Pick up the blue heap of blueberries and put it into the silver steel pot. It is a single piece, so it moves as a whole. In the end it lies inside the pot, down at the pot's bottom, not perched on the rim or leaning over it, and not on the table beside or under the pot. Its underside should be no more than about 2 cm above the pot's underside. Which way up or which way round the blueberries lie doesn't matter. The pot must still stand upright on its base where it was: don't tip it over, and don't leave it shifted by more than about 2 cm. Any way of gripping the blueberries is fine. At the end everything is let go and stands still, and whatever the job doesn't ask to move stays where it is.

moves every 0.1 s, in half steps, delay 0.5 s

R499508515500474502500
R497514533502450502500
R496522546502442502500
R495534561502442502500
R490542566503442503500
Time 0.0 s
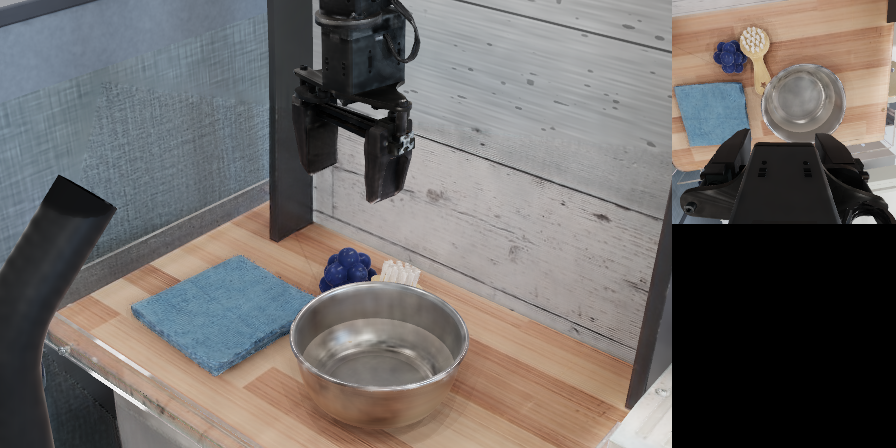C530 R501567387503600496434505575056

R489546568503440503500
R490552564501440504500
R490556562501440504500
R489558552503442503500
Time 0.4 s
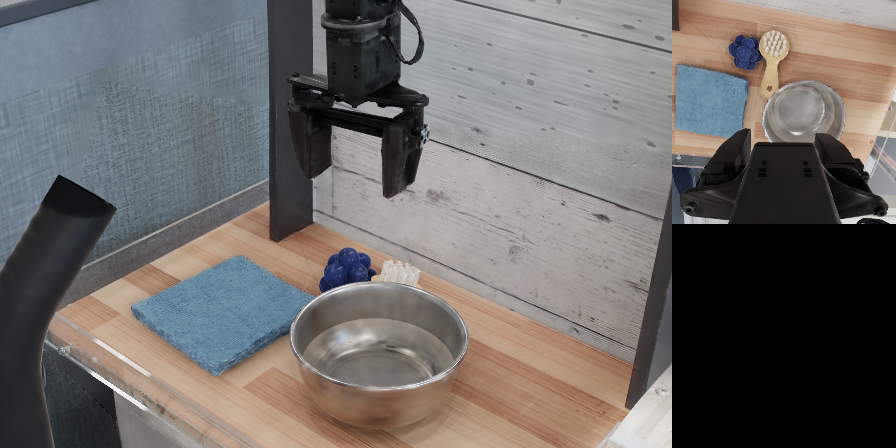C530 R502570392504600497410505544056

R489560541503442503500
R489552531501442504500
R489546525501442504500
R490534519503442503500
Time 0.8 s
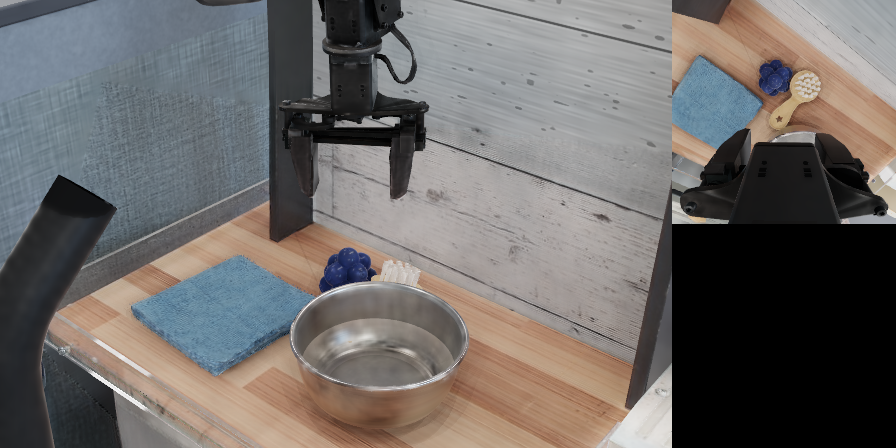C530 R502577401502600499400503506056

R491526514503442503500
R491514512502470502500
R492508510
R492506510
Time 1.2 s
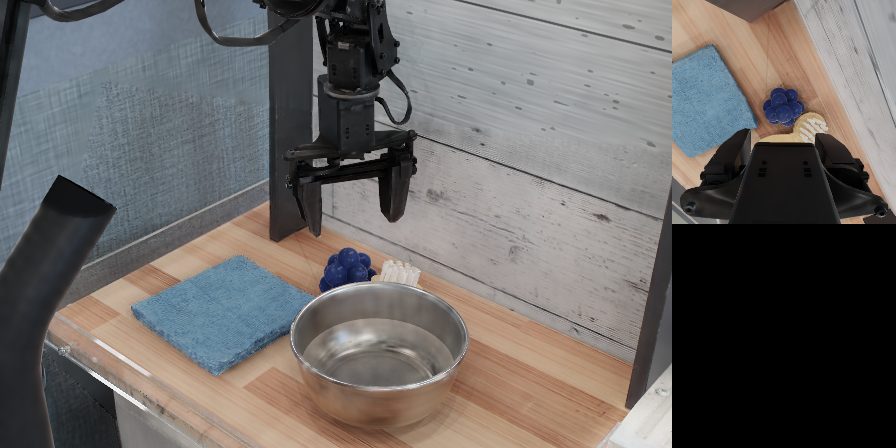C530 R502587407500600500408500462056

R492506508
R492506510
R492504508
R495502505
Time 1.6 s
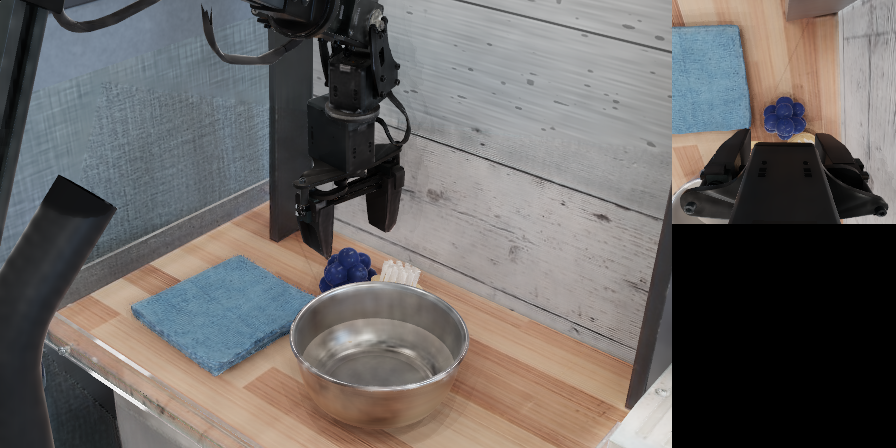C530 R503591408499600500424499435056

hold
hold
hold
hold
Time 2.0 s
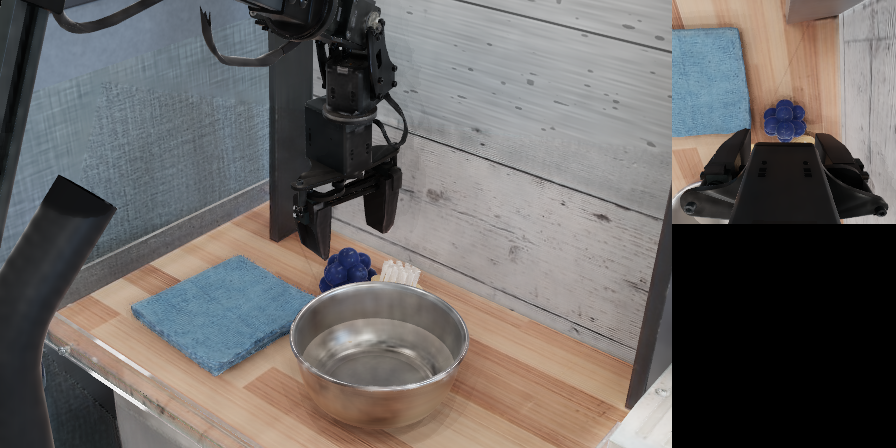C530 R502591408498600500424499435056

hold
R499514504
R497526507
R497524505
R496520501
R498520498
R498520498
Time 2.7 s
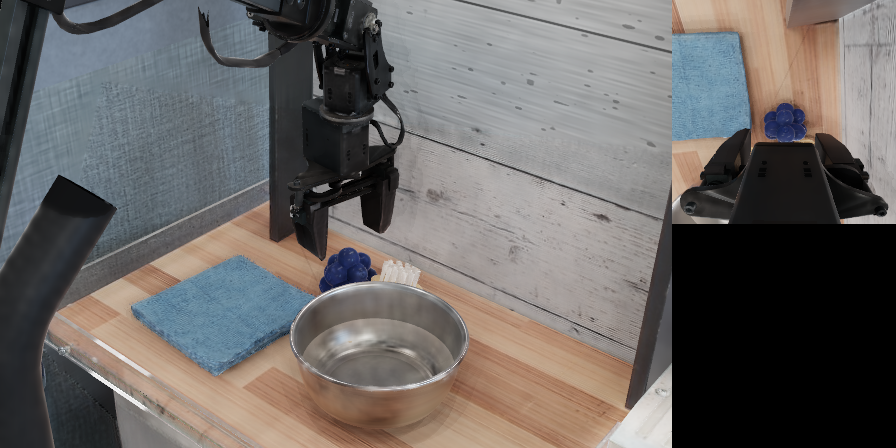C530 R502592409499600501424500435056

R500520498
R497518497
R497518497
R499516496
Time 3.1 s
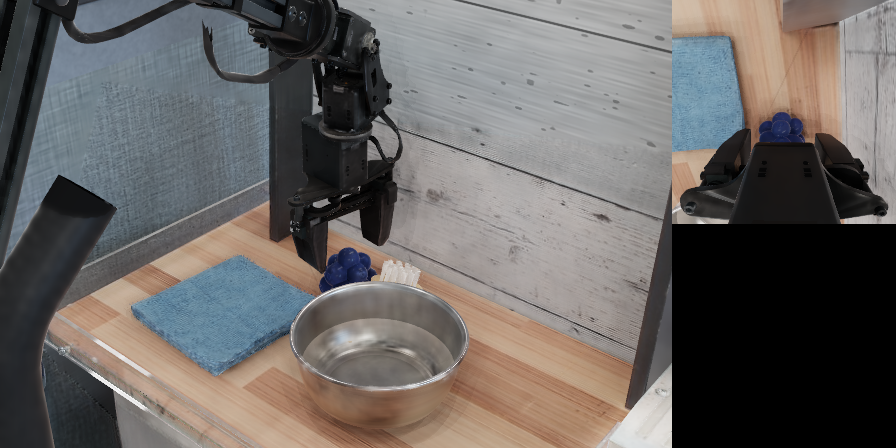C530 R502596410499600502424500435056

R497516497
R497510497498498502460
R497506495498498502460
R499504494498500500460
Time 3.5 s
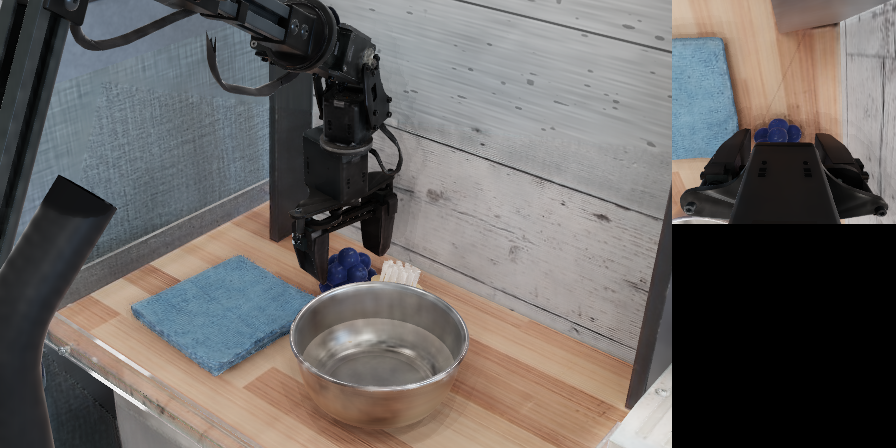C530 R502598411499600502424501435056

R499504494498500500462
R499504494498498500462
R499504494498500500462
R499504494
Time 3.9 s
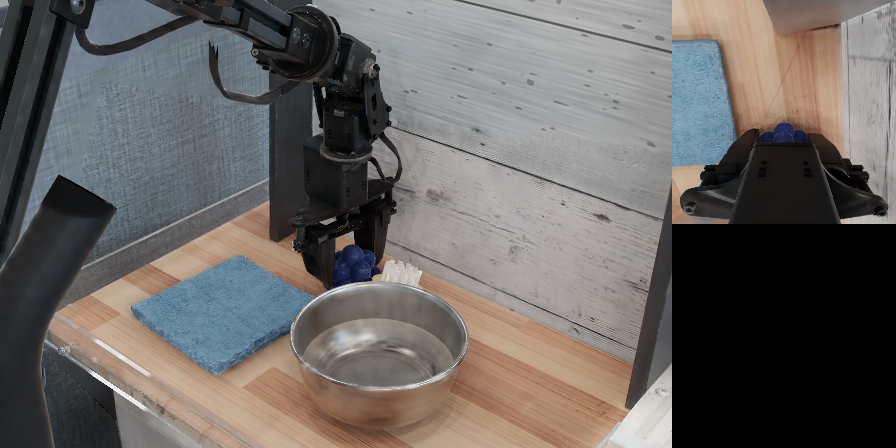C530 R502600411499600503424501435039

R499502496
R499502496
hold
hold
R500480498
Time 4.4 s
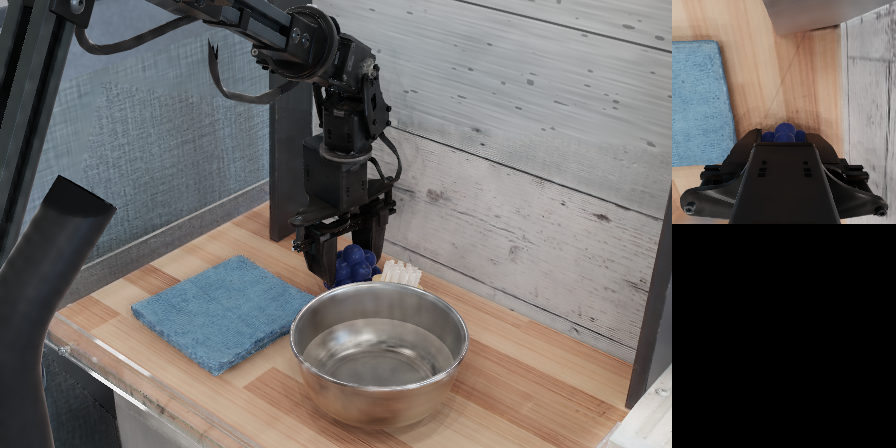C530 R502600411499600503424501435038

R502456498
R503426497
R506404499
R513404475507500496490
R519416448507500496490
R521446430
R522470427503502497468
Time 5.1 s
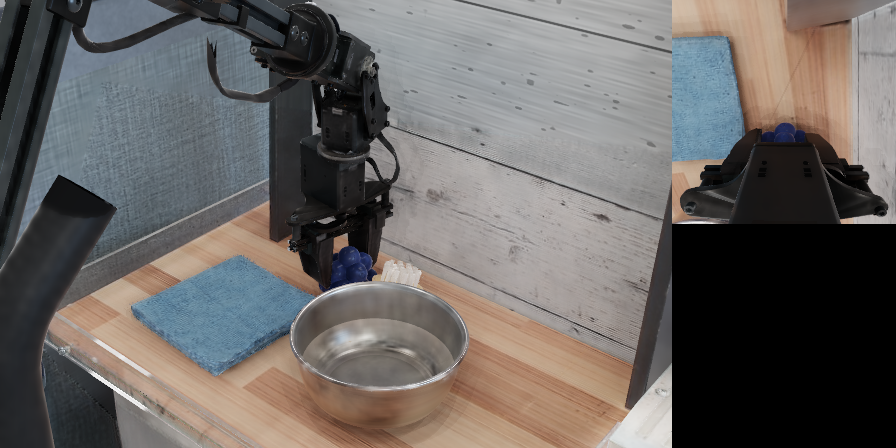C530 R500597409496600498424496435038

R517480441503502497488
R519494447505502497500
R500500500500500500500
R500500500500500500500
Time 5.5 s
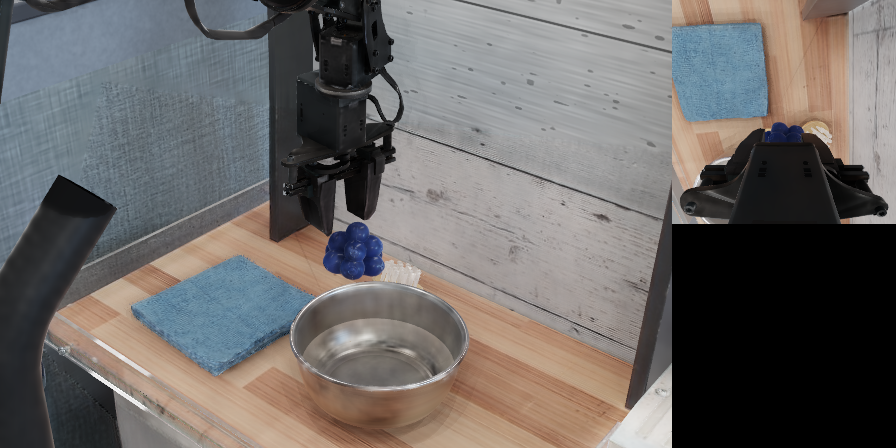C530 R501584402497600500425497434023

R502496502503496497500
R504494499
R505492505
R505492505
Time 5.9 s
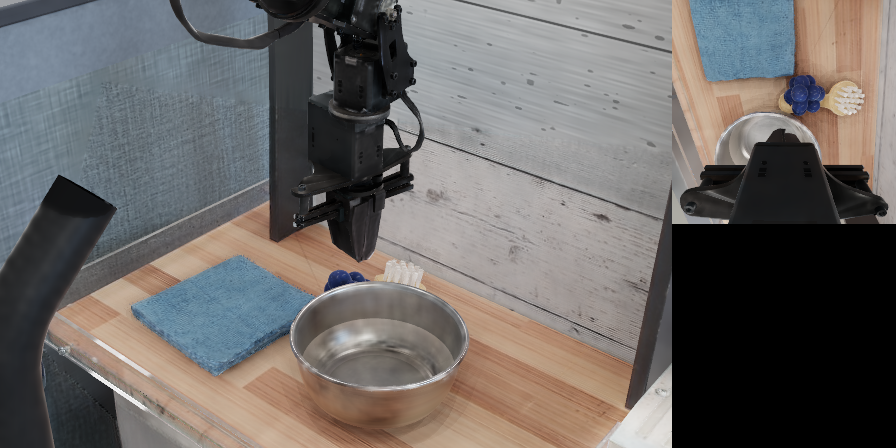C530 R503583390496600499424496435000

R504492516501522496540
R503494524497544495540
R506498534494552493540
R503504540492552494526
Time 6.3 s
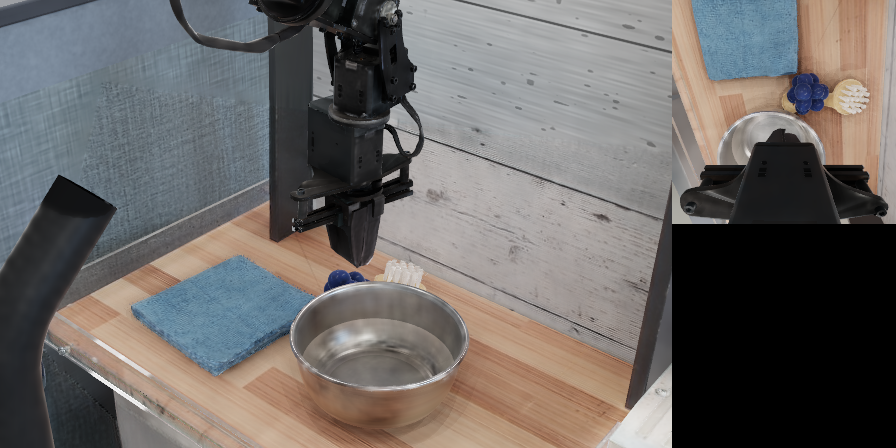C530 R502583389495600498424495435000

R499508541491552496512
R499512539491552496500
R501516531492550494500
R501518522492548494500
R501512514493546495500
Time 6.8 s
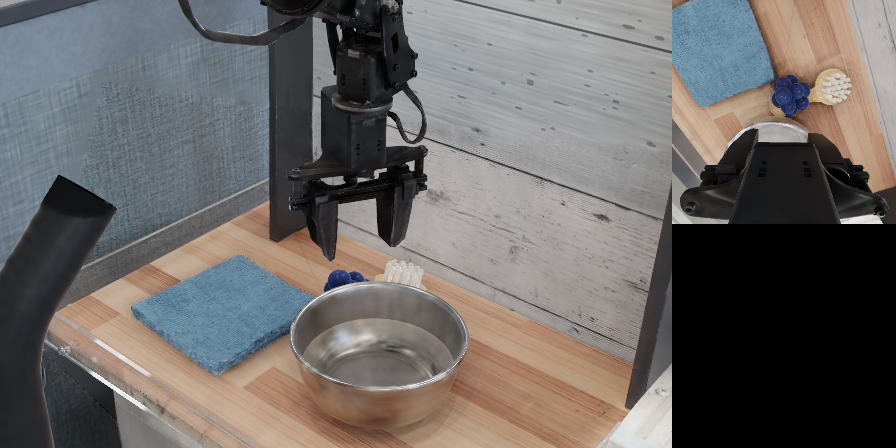C530 R503583394498600497407497463048

R502510510493546495500
R503502505495526497500
R501498506
R501496504
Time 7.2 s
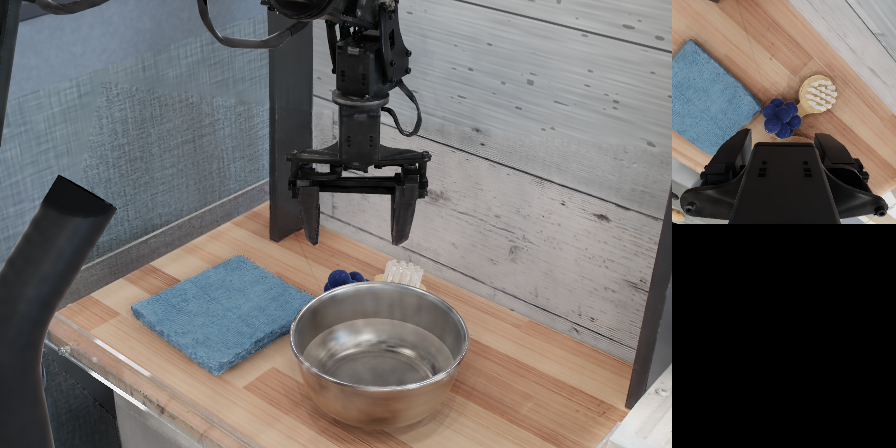C530 R503586400498600492400498503055

R503496505
R503496505
R503494503
R500496502
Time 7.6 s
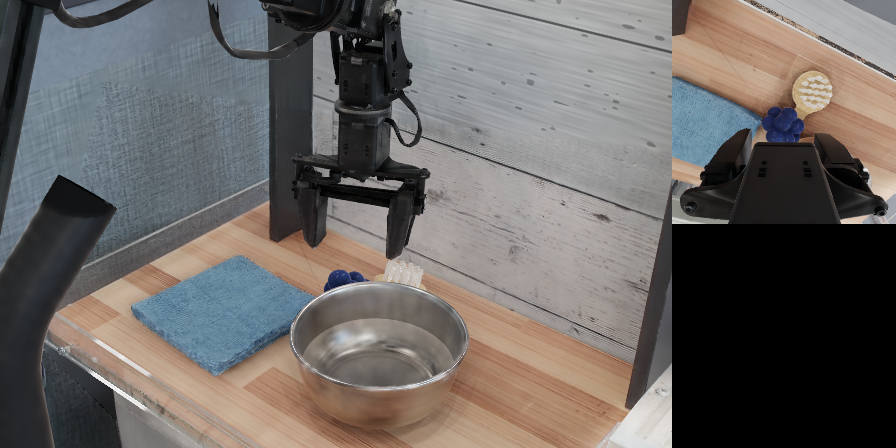C530 R503588402497599489404500529055

hold
hold
hold
hold
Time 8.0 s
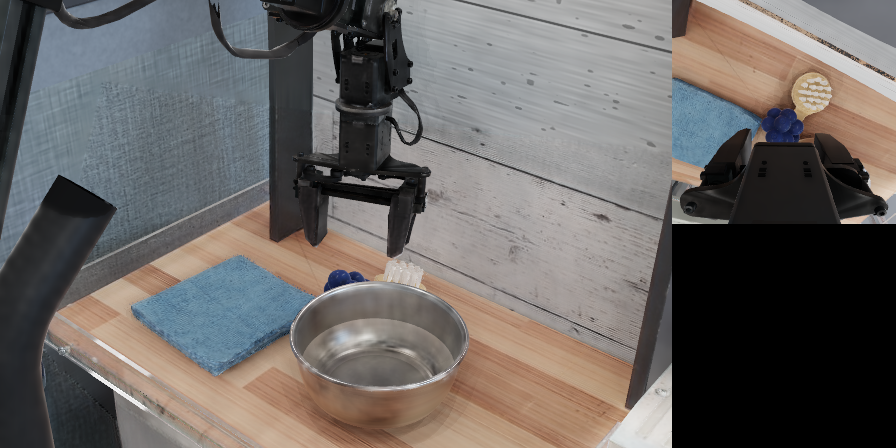C530 R503588402497599489404500528055

R500506498
R500512498
R497516497
R497518497
R497520495
R496520493
R497514495
R499514496
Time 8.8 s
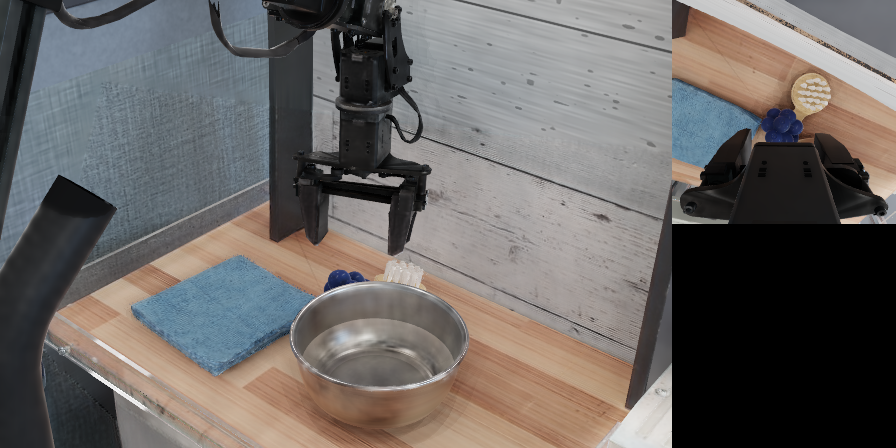C530 R503588402497599489404501528055

R499518496
R497520495
R497522495
R499520494
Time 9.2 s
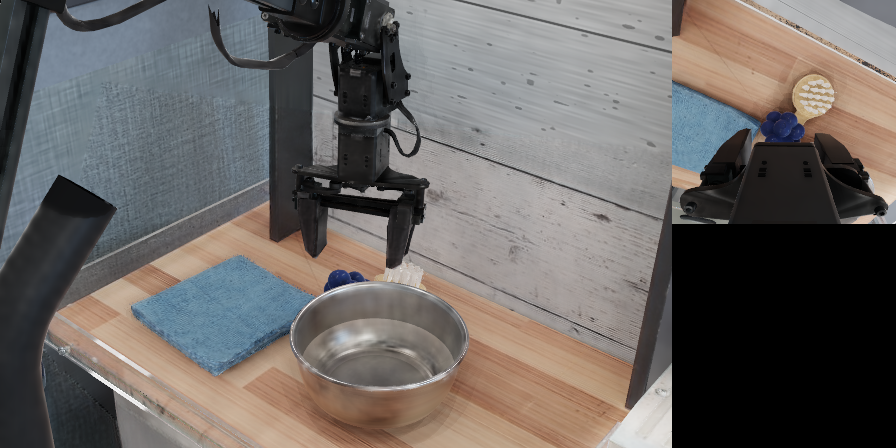C530 R503591402497599489404501528055

R499520494
R497520495
R497516497
R499516494
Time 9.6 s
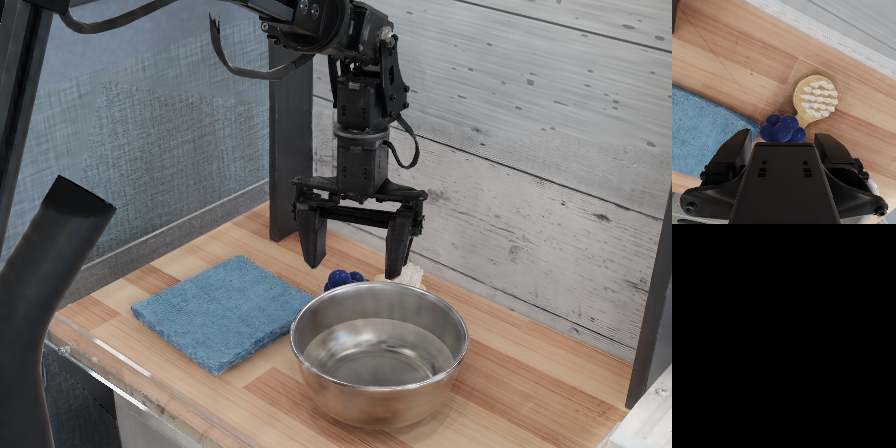C530 R502593401498599489404501528055

R499518494
R497520495
R499516496
R499508496
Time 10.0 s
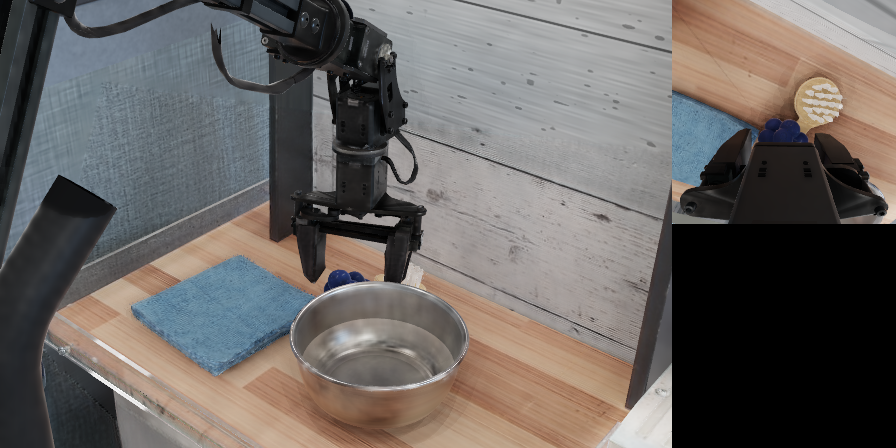C530 R502596401497599489404501528055

R497508497
R499508496
R499508496
R497508497
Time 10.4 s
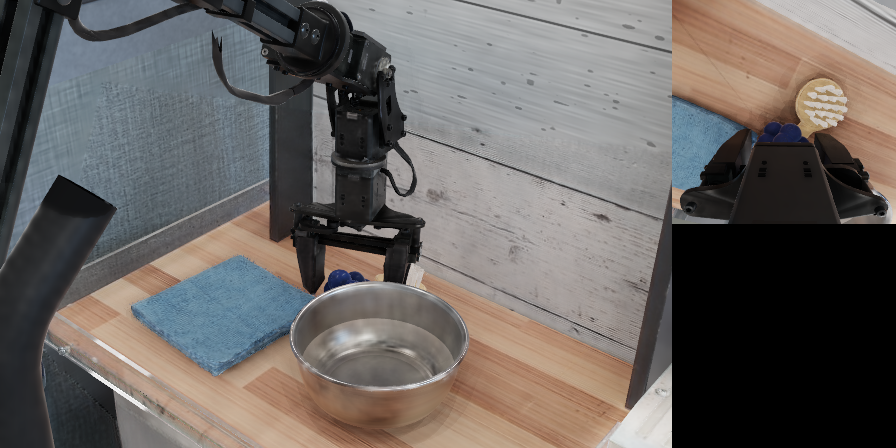C530 R502598401498599489404501528055

R499506496
R500504498
hold
hold
hold
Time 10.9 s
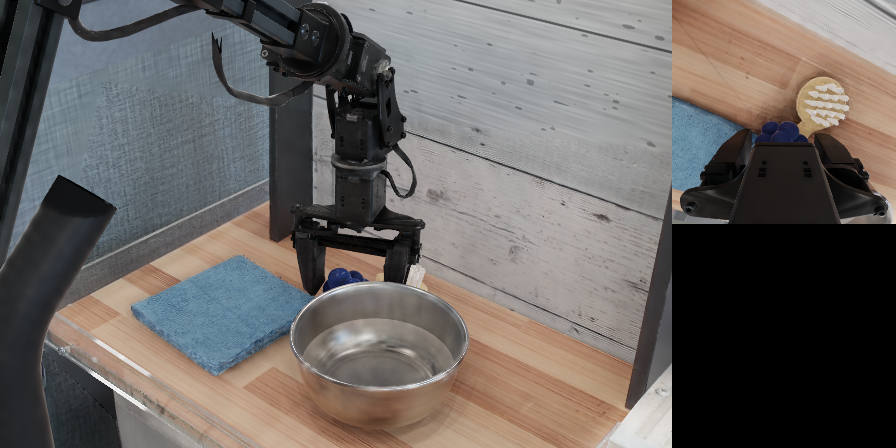C530 R502598400498599489404501528055

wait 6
R500504498502500508500
R497506497504502516500
R497506497503504512500
R505502495
hold
hold
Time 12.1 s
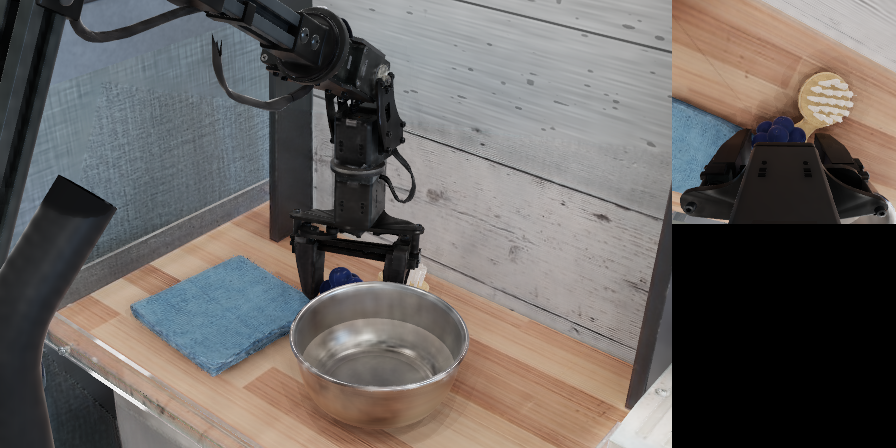C530 R502599400497599489404501528055

hold
hold
hold
hold
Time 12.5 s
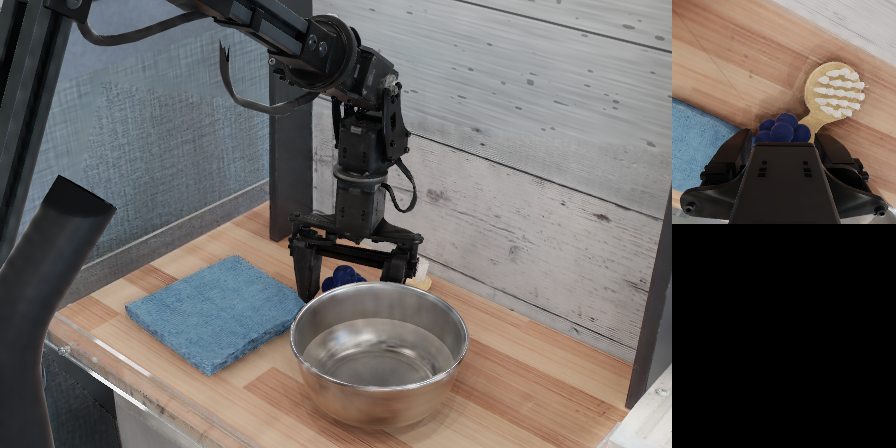C530 R501600400493599490404496528055

hold
hold
R498500502500500500460
R500500500500500500460
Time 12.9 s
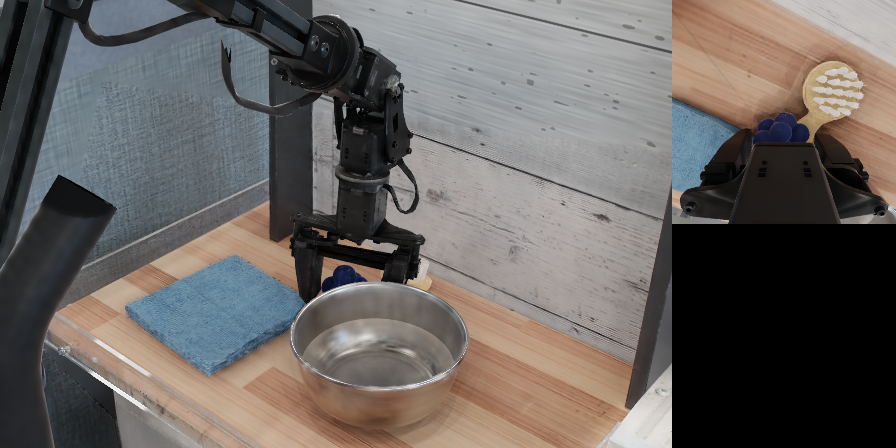C530 R501600400492599490404495529055

R500498500500498500460
R500500500500500500460
R500500502500500500460
R500500500500500500460
hold
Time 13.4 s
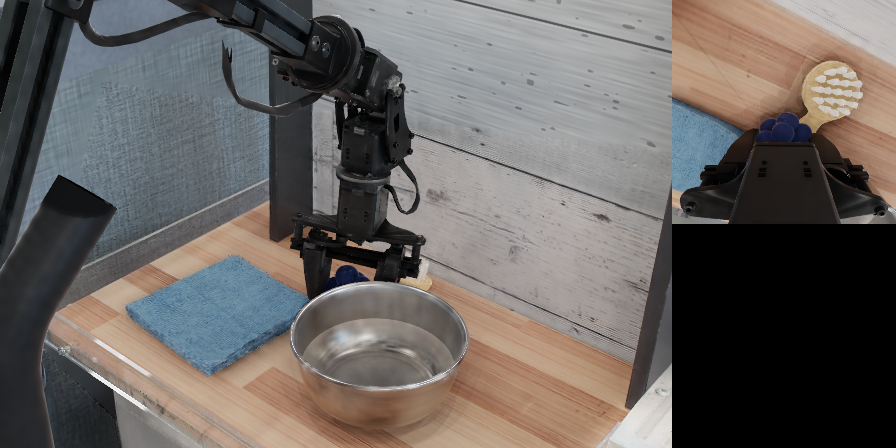C530 R501600400492599490404495529042

hold
hold
hold
R499484504
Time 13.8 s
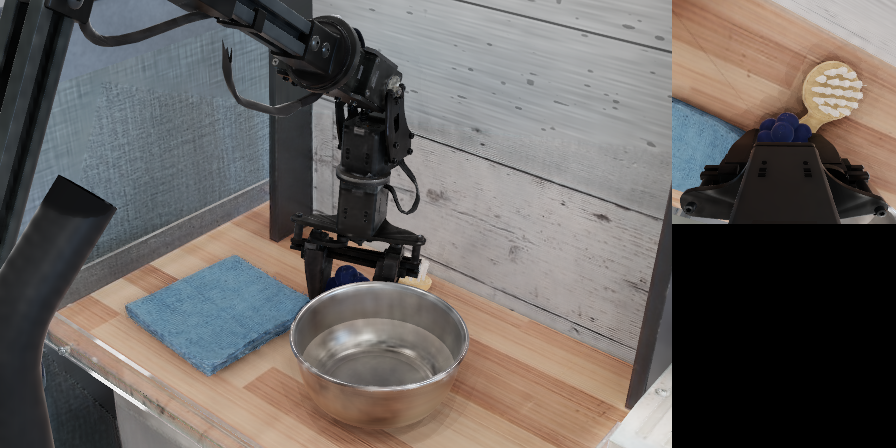C530 R501600400492599490404495528041

R497470507
R497446513
R499426521
R503408514
R502400502
R505430470
R512462446505500495490
R513478440
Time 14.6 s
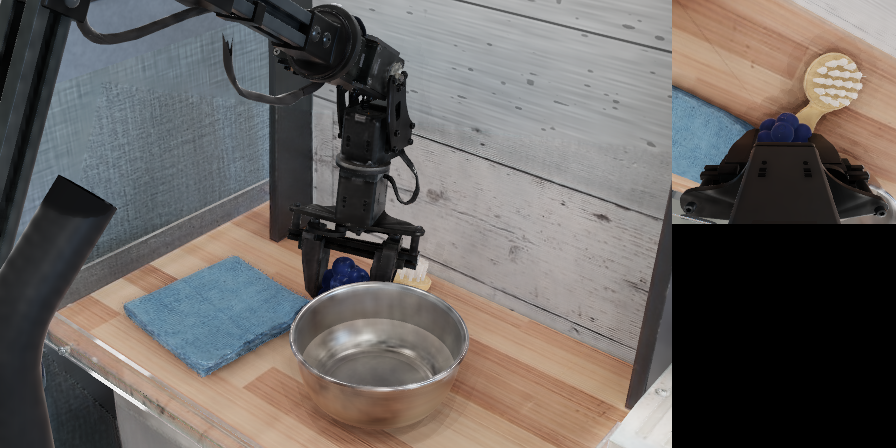C530 R501594400490599487404494529041

R519496438
R518510436
R517514439
R516530453
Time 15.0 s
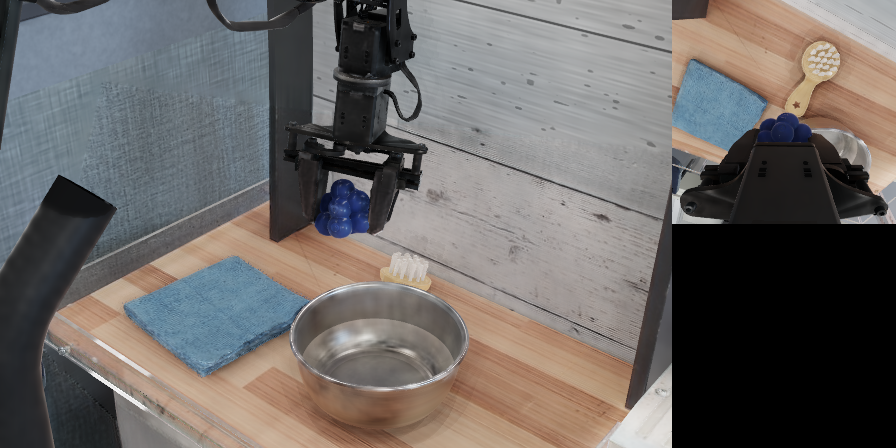C530 R500581396490599488404493528041

R513544468
R508546473
R507524484
R502524491
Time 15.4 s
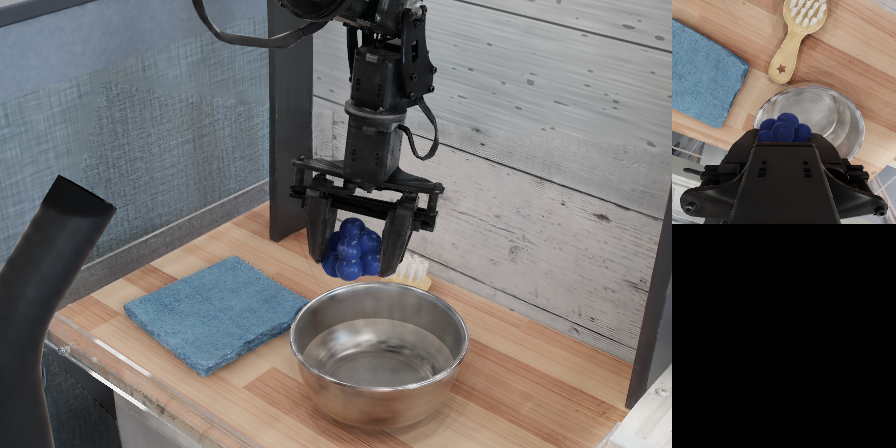C530 R502582385489599489405493529041

R503528495
R503530493
R503524495
R503518497
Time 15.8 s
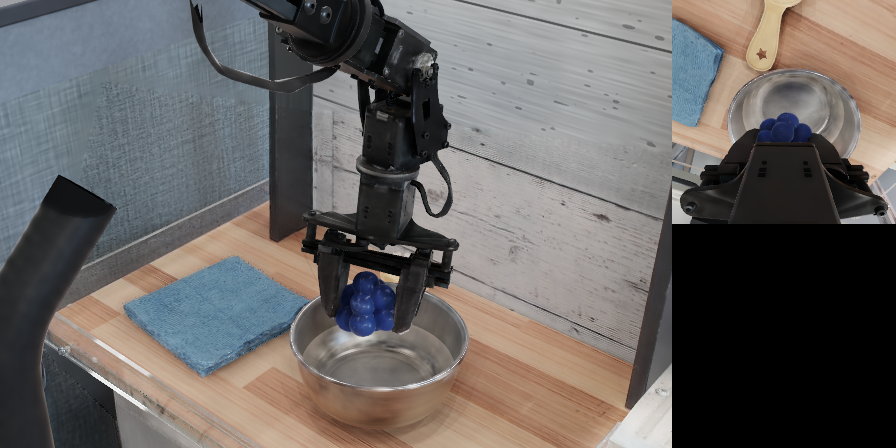C530 R504589380491599491405494530041

R503516497
R503518497
R501518496
R501518496
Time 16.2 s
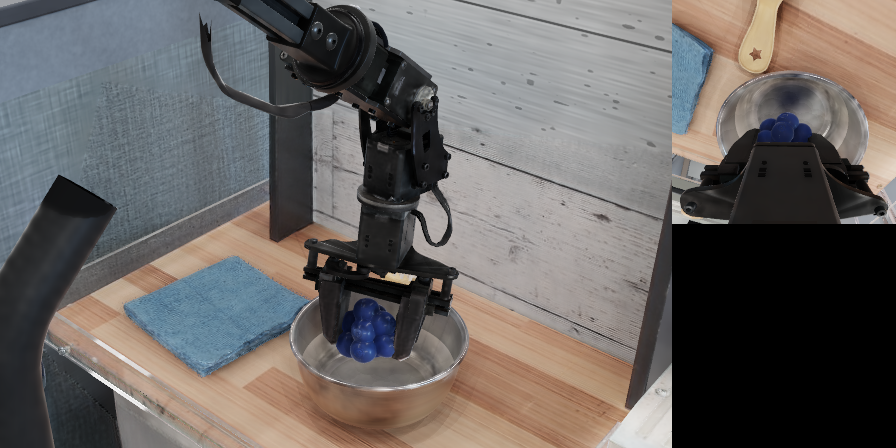C530 R504594379491599491405494530041

R502510498
R502504498
R503500497
R503502497
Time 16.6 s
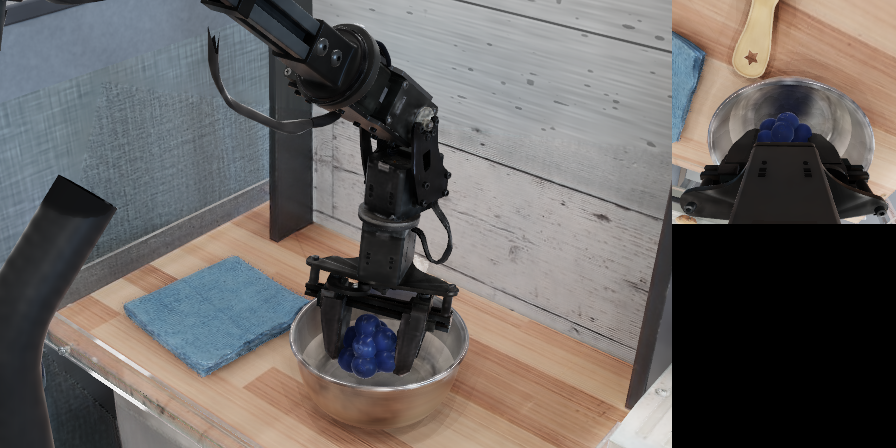C530 R504597379491599491405494530041

hold
hold
R502500500500498500514
R500502498498498500511
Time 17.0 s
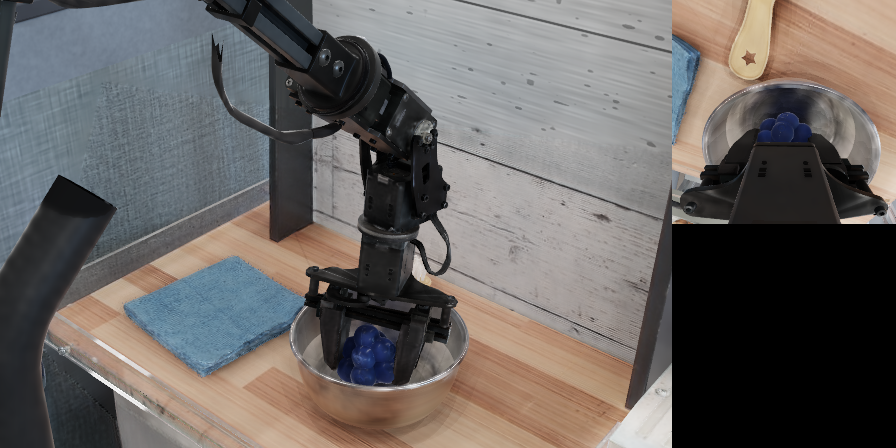C530 R504598379491599491405494530041

R502500500500500500508
hold
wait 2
R498478500500500500506
R500456500500500500506
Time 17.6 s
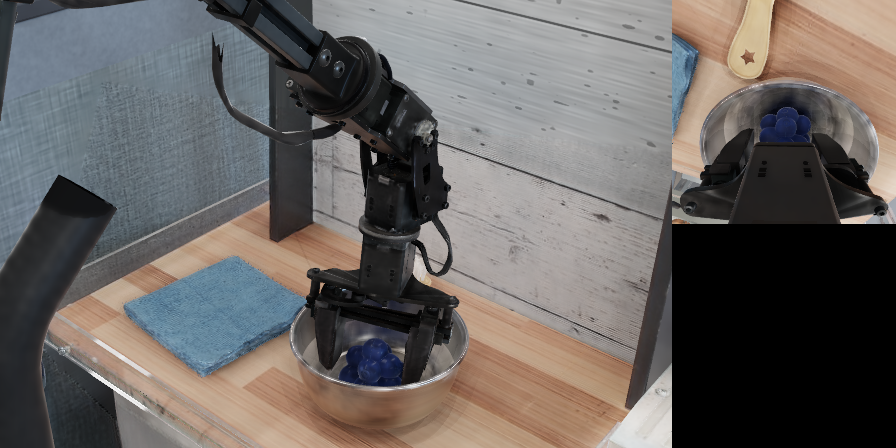C530 R505598379491599490404494529051

R500434500
R503416505
R506420507
R505434505
R505460505
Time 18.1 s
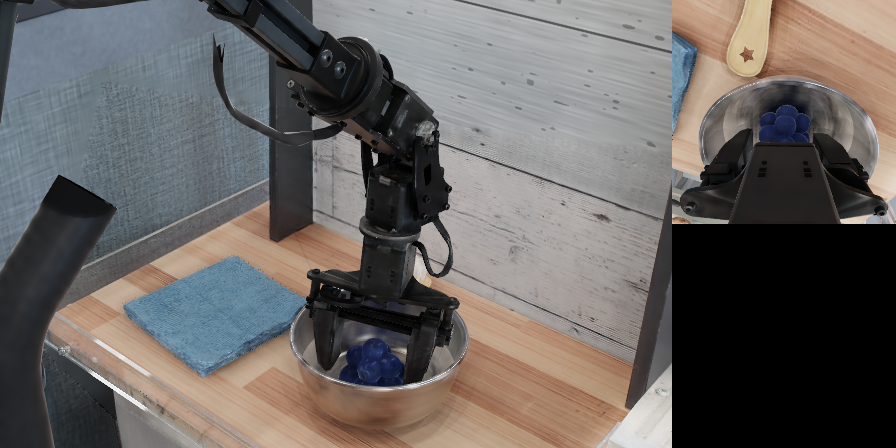C530 R504598378490599489405494529054

R505482503
R502492500
R502494500
R502492502
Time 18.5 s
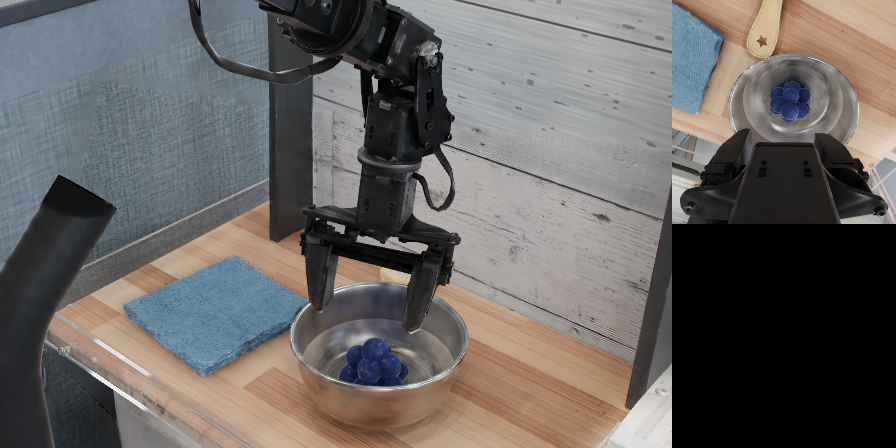C530 R504585378489599488405493529055

R502492502
R500494500
R502496502
hold
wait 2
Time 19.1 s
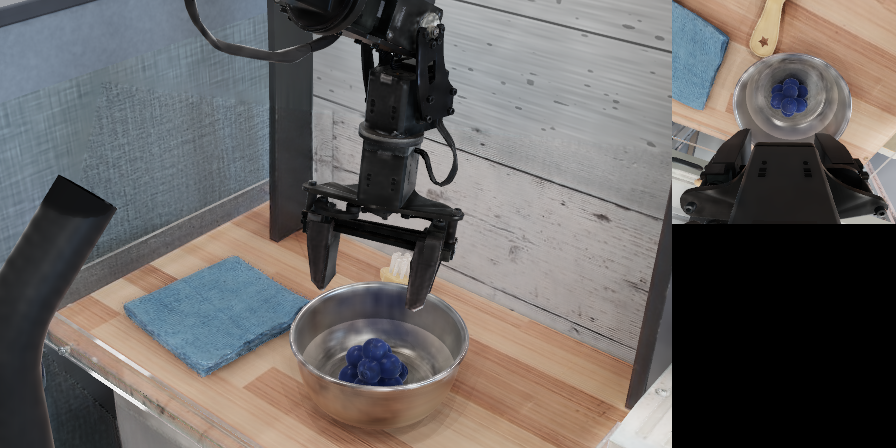C530 R504582378490599489405493529055

hold
hold
hold
hold
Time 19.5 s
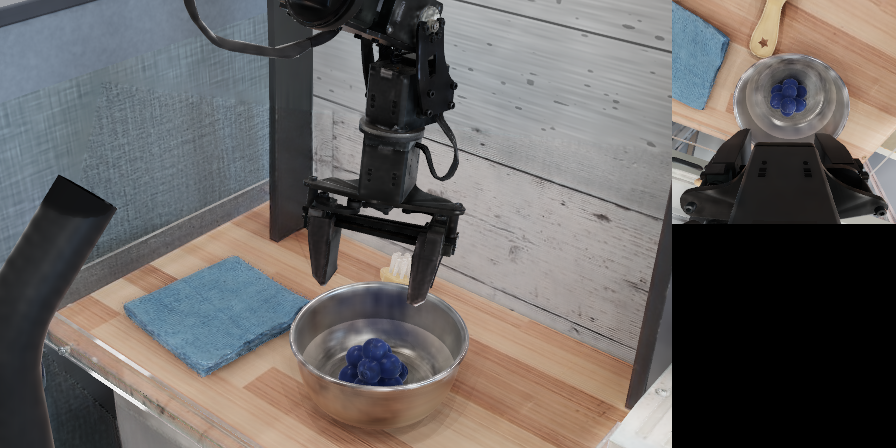C530 R504581378490599489404494529055

hold
hold
hold
hold
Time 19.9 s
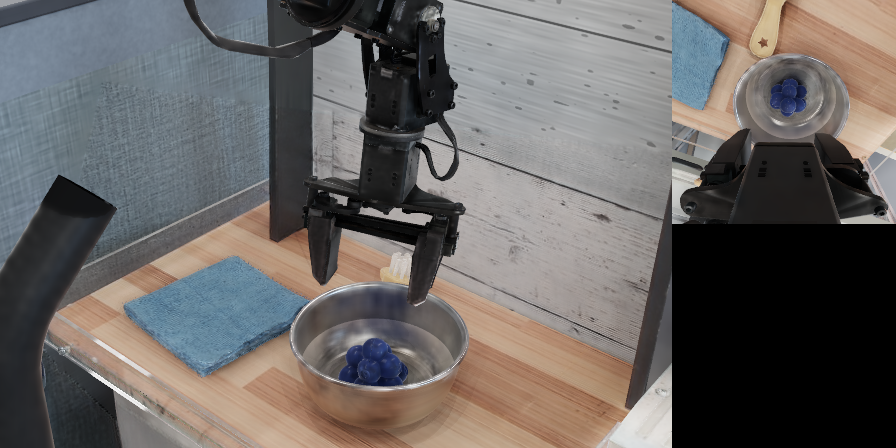C530 R504581378490599490404494529055

hold
hold
hold
hold
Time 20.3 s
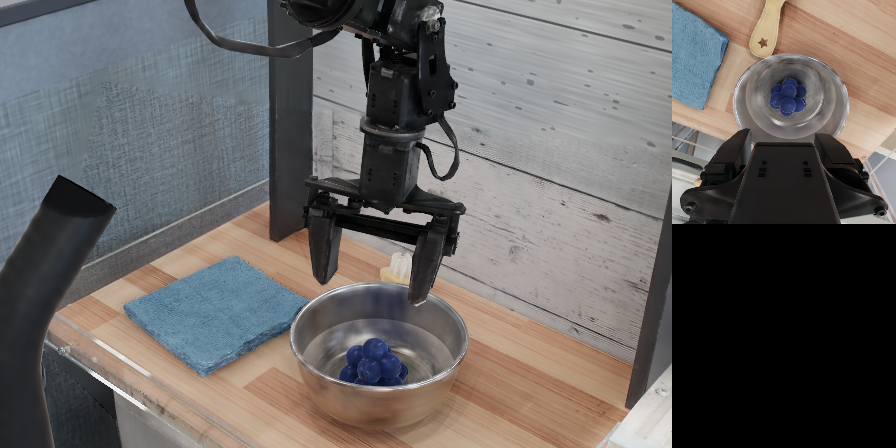C530 R504581378490599489404494529055

done
